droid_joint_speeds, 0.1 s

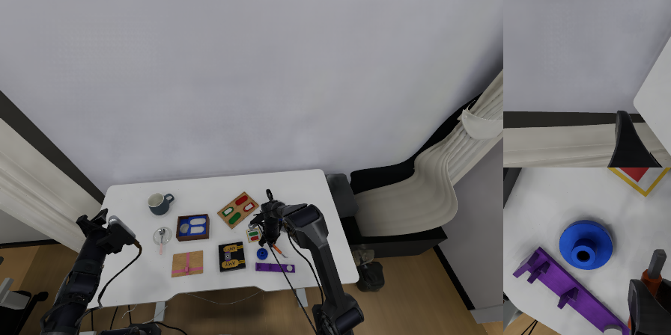R joints 20 136 -76 5 47 -24, 312 -164 55, -24 -2 -97, 65 -74 -15, 12. L joints 2 46 -34 42 13 32, 297 338 441, 93 15 -33, -28 -31 -91, 36. Camera -44 -66 1058, 61 -4 -79, -9 -100 -2

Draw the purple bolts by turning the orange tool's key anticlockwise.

[-0.01, -0.01, -0.22, 0.68, 0.17, 0.74, 1.00, 0.04, 0.45, -0.07, 0.51, -0.67, 0.34, 0.68]
